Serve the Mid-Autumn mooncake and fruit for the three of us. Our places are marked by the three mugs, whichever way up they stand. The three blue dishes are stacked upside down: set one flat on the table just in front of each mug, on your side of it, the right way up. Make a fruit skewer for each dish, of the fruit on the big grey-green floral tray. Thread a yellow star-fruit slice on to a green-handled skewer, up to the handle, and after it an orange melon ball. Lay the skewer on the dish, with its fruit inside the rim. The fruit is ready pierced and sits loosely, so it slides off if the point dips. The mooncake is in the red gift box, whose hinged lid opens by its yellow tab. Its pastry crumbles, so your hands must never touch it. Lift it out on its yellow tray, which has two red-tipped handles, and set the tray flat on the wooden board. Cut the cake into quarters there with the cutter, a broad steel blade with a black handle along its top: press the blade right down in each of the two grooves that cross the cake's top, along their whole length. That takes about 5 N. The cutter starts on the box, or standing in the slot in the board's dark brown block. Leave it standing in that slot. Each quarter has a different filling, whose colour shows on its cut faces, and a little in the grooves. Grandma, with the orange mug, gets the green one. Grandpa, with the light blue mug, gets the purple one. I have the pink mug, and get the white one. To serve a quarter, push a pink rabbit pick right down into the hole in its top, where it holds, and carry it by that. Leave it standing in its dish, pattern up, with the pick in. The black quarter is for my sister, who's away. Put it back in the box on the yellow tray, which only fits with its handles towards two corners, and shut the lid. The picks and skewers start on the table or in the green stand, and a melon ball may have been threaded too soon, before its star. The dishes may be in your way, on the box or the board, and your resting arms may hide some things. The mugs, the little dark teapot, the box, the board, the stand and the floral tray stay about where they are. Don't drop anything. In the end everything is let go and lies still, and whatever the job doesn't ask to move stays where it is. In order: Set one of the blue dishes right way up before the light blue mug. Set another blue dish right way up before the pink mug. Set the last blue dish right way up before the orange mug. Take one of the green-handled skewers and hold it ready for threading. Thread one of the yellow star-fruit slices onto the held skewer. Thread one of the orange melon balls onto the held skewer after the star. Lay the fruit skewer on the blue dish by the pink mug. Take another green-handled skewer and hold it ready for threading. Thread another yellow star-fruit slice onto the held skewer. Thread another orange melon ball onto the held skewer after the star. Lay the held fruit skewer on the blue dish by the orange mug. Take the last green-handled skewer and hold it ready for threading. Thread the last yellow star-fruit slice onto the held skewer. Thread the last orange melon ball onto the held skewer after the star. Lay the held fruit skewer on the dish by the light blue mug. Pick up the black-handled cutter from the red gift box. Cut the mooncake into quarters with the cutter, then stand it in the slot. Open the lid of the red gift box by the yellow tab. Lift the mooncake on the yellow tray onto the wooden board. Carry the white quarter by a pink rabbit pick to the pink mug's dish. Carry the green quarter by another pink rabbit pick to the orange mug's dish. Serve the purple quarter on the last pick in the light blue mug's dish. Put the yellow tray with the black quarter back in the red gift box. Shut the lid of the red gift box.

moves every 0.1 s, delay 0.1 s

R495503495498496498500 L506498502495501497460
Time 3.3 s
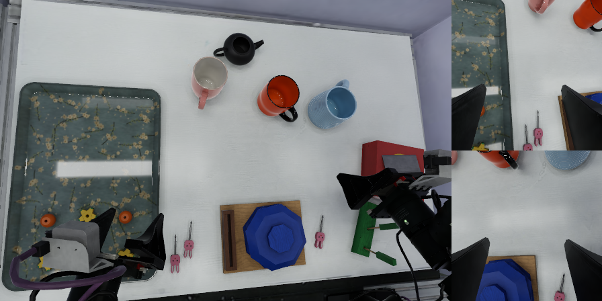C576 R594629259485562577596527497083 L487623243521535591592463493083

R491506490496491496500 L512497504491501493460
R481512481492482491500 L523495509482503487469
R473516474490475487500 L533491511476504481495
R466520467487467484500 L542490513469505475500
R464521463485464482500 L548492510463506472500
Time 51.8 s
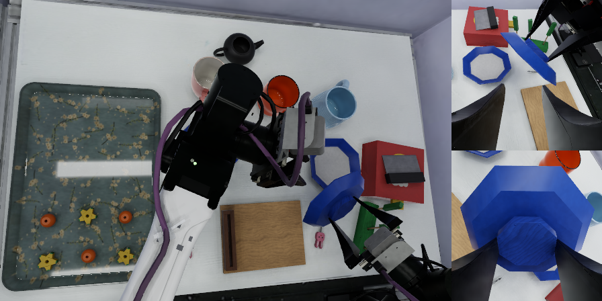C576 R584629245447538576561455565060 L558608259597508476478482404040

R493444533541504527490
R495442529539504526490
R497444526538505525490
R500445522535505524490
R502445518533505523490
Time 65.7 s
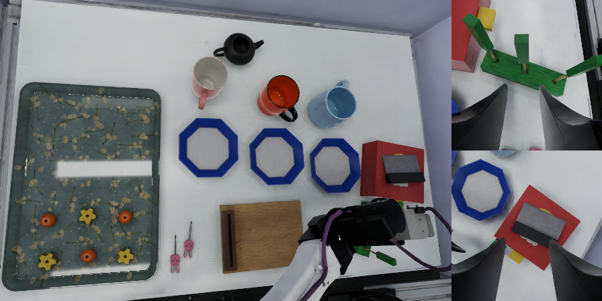C576 R648615263467571563589501546048 L624651230592537492499482402034

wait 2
L508504500
L518507500501500501500
L523510499
L521515497500499503500
L515517498499498505500
L513515501499497505500
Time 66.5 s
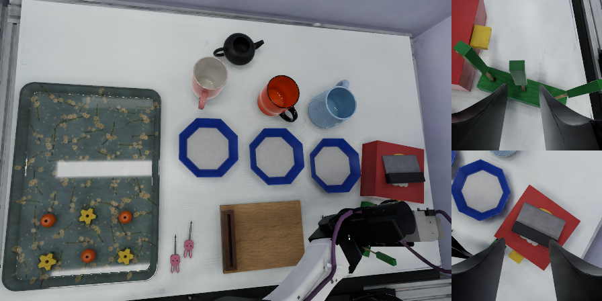C576 R648615263467571563589501546048 L632653229593536490496484401034

L507510504499497504500
L501509504499497504500
L497508504499497504500
L497506504499497503500
L497505504499497503500
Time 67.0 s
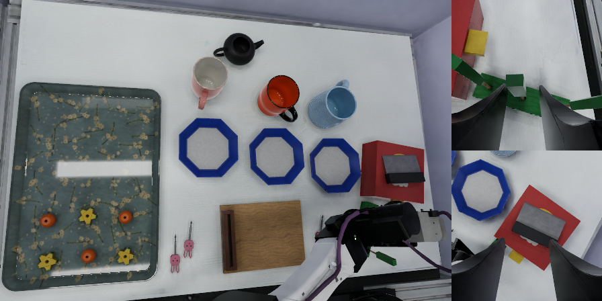C576 R648615263467571563589501546048 L635654229593536491496483401034

L497505504499497503500
L497505504499497502500
L498503503
L499502502
L499502501
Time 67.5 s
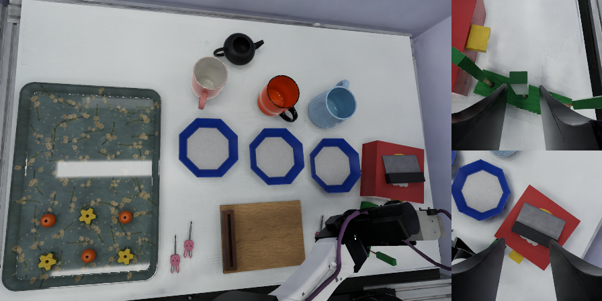C576 R648615263467571563589501546048 L634655230592538493499483402034

hold
hold
hold
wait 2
R490502499495501502500 L499501500500500500466
R480503498490501505500 L500500500500500500466
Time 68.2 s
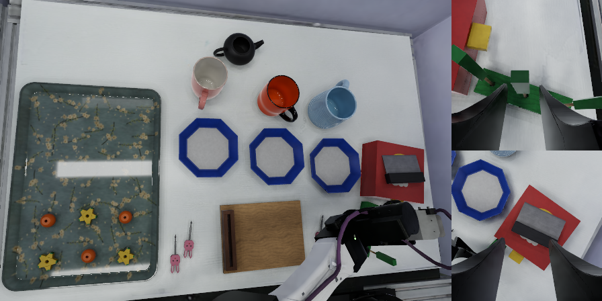C576 R648615263467571563589501545048 L634656230592539493500482402022

R461507495480504512500 L500498500501501500479
R446509493472506517500 L500498501501500500488
R435514491463508522500 L500498501501500500488
R430518487457510524500 L500498500501500500488
R428515484454511526500 L501492502
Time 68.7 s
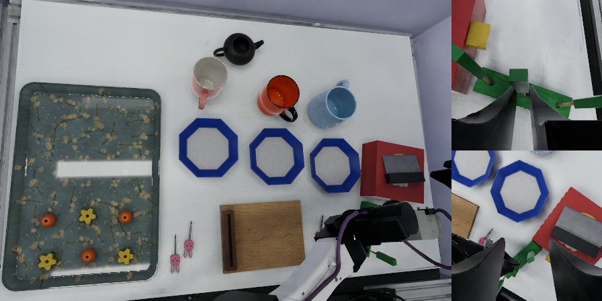C576 R627617262453578542586529541048 L634656230592539493500482402013

R427511482453512527500 L501485503
R427504481453511529500 L501478504
R426499482454510531500 L502471504
R426494484455510533500 L504461504501501496490
R426491485455509534500 L503457504502500494490
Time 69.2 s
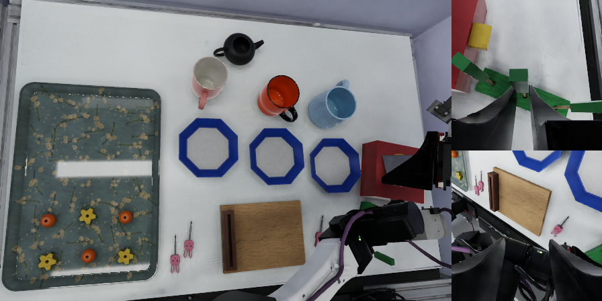C576 R601622257432573506574567508048 L634652230591540493501482402013

R430493487461508530500 L499465502502499490490
R433498488465507526500 L495470500502498487490
R445504492475505518500 L493467499503496481490
R456507499486504512500 L496455500504495475490
R473503504493504507500 L498447500505494471490
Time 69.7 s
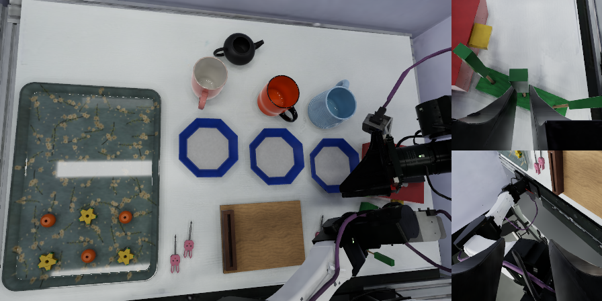C576 R578624251417553486555580477048 L632653229594534496502482402013

R486499505497503505500 L500445500505494470490
R493493504499502504500 L501443500506494469490
R496493501499501504500 L500441500506494469490
R497493499498501503500 L498439501507493468490
R497493498498500503500 L496437499508492467490
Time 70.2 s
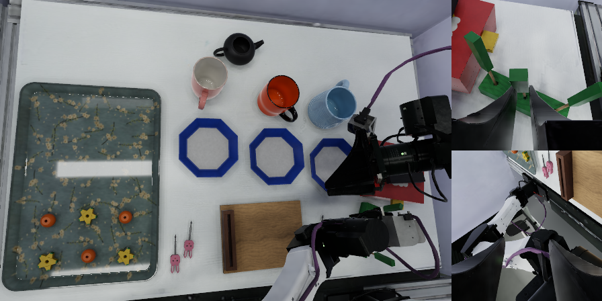C576 R575625253415551488553581474048 L629652229599514504506483402013

R497494498 L491434498510491466490
R498495498 L486433497511489466490
R499497498 L471438499515486472490
R499498499 L458443503518482477490
L444450510523477492490
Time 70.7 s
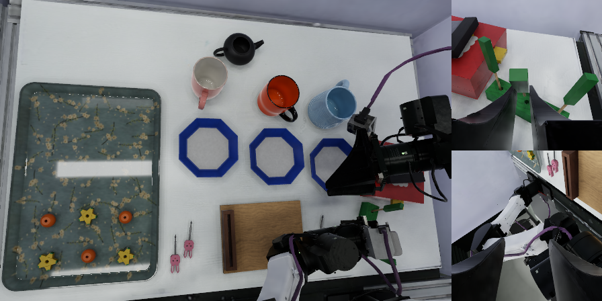C576 R574624252414549488551582473048 L621648228598492516516491402013

L437455517527474504490
L433462522529473515490
L433473526529472523490
L432489531530471528490
L431503536530469532490
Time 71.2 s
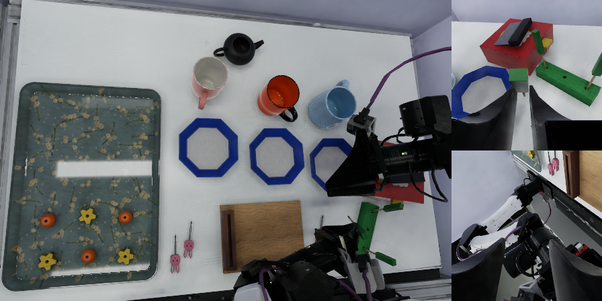C576 R574624252414549487551582473048 L597636233590496543542523412013

L431504541533469531490
L431497545536469529490
L437484546539473522490
L440472548541475516490
L453463541538481509490
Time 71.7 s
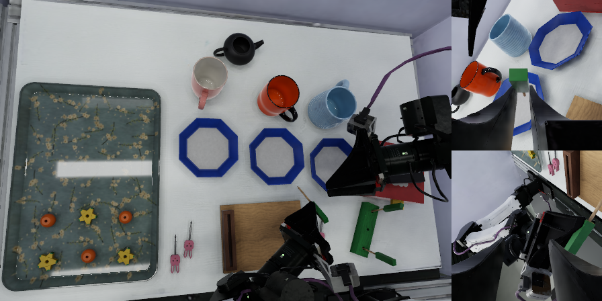C576 R574624252414549487551582473048 L574639247572504569549568445013

L465461532533486504490
L481469518523492502490
L490481509515495501490
L495488503509497500490
L496493502505498499490
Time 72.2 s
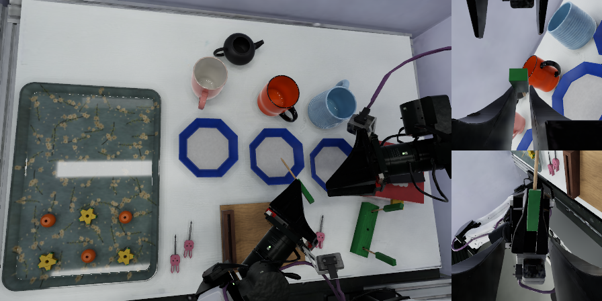C576 R574624252414549487551582473048 L566630254565488575550581470013

L497497501503499500490
L497498501
L497499501
L498499501
L499500502
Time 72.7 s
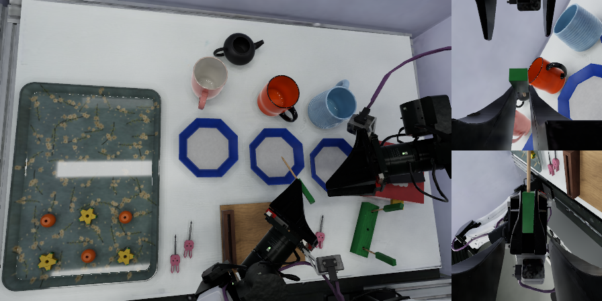C576 R574624252414549487551582473048 L565629254564486575550582472013

hold
hold
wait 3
R495503498
R489506496501500501500
R485508496
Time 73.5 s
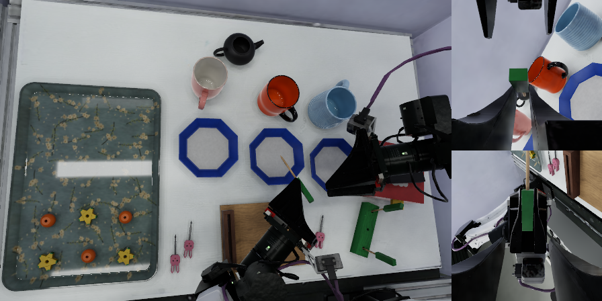C576 R573624252414549487551582473048 L565629255564486575550582473013

R484509495
R485507499
R486506500
R491504501
R496502501
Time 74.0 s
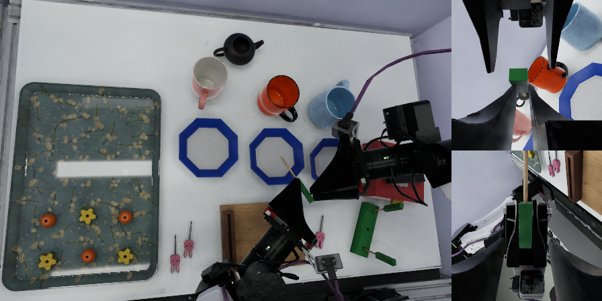C576 R567628250414549485551582473048 L565629255564486575550582473013

hold
hold
hold
hold
hold
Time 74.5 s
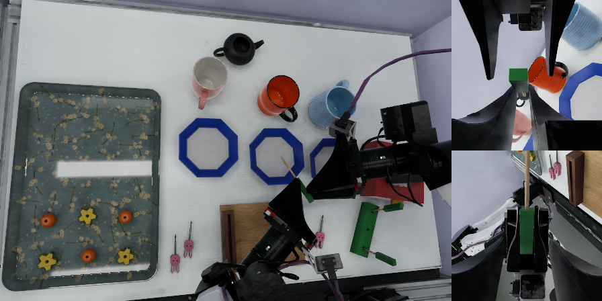C576 R567628250414549486550582473048 L565629255564486575550582473013

hold
hold
hold
hold
R500500500499500500460
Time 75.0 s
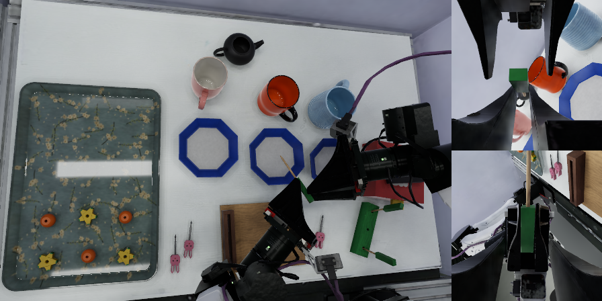C576 R567627250414549487550582473048 L565630255564486575550582473013

R500500500499500500460
R500500500499500500465
R500500500499500500487
R499500500499500500488
R499500500500500500488
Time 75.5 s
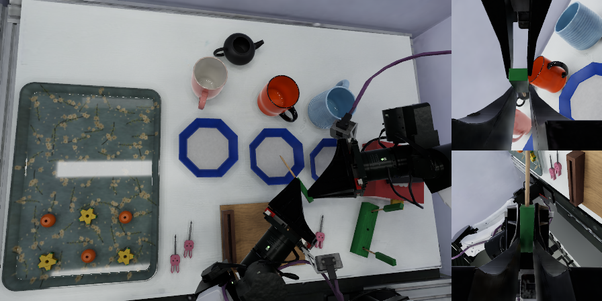C576 R567628250414549487550582473013 L565630255564486576550582473013

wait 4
L500499500500500499540
L500499500500500499540
L500499500500500500539
L500500500500500500507
hold
hold
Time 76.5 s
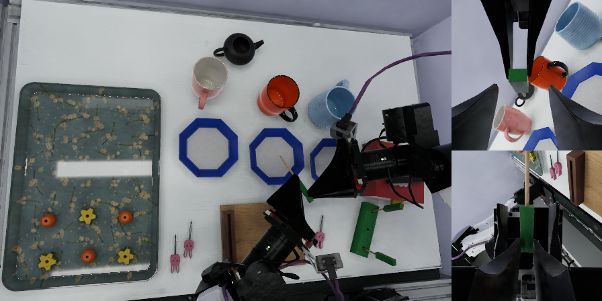C576 R567627250414549487550582473013 L565630255564486576550582473056

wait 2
L492501491
L484504483500499499500
R507496499502499500490 L465511473492495497500
R514492499505499500490 L448513467485490494500
R503498494515496502490 L438511467477484489500
R491503491525494503490 L433516473470480487500
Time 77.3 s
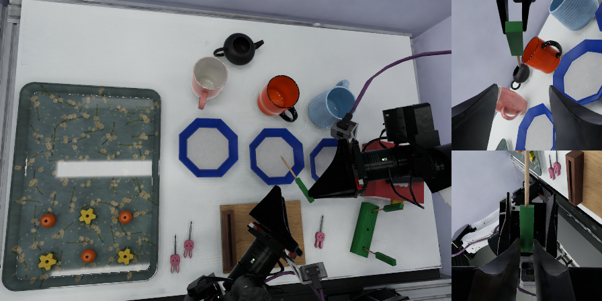C576 R568628250414549488550583475013 L553632246559493581554578468056

R475510486534492504490 L434529479466478490500
R465514487540490505490 L436543481464479494500
R458518492545490505490 L440553480464481498500
R457520498547492505490 L442558478464482500500
R454521502550494506490 L440558477464482501500
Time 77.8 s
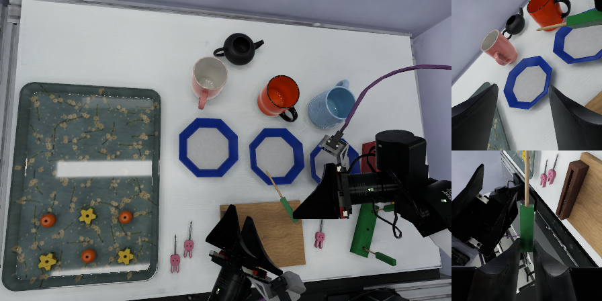C576 R558635238412546493545588515013 L533633239540512591575552460056

R452519503553494508490 L437556476464482501500
R449516504555494509490 L431553475462480499500
R448513505557494510490 L428548473461478497500
R447510507559495511490 L428547468458479495500
R447509507559495512490 L429549464456480495500
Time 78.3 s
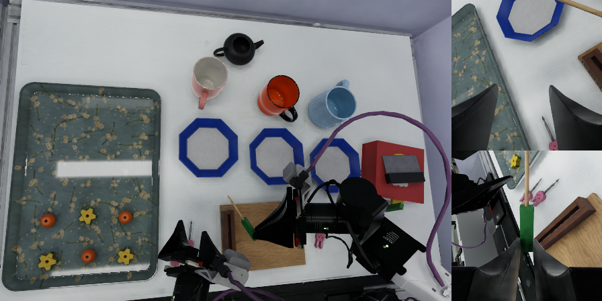C576 R541646229408539501531570565013 L508645233519545587589530465056

R449510508557496512490 L437548462458483495500
R451513508555497512490 L448544461461487494500
R455512508551498511490 L461537462466491493500
R458507507548498511490 L467530465469493492500
R464500509542499511490 L474524470473496493500
